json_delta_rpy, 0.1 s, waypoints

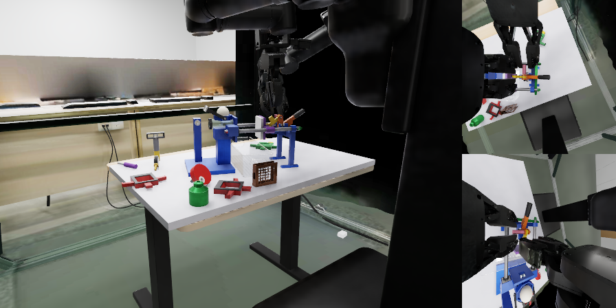R 371 -48 170, -60 30 -74, 37 93 8, 20. L 343 -9 211, -3 -6 -100, -93 37 1, 13. Camera -407 690 313, 79 -55 -26, -57 -82 0

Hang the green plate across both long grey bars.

{"right": {"position": {"x": 12.6, "y": -4.1, "z": 14.1}, "rotation": {"roll": 0.1, "pitch": -0.2, "yaw": -0.5}, "grip": 0.26}, "left": {"position": {"x": 0.1, "y": -0.3, "z": -0.1}, "rotation": {"roll": -0.1, "pitch": -0.2, "yaw": -0.2}, "grip": 0.18}}
